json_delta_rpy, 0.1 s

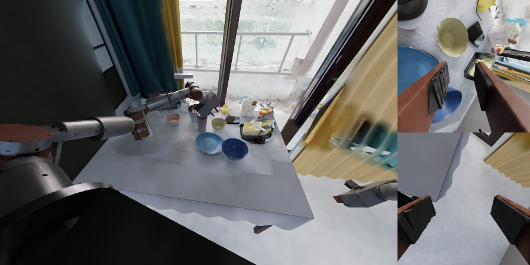R 584 -453 167, 30 0 -95, 60 -77 19, 72. L 860 226 217, 47 -36 -80, 64 -49 60, 30. Base. Head 23 45. Camera 144 29 766, 65 29 -71, 39 -92 -1

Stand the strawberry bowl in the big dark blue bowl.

{"base": {"forward": 4.3, "left": -2.3, "turn_left": -0.5}}
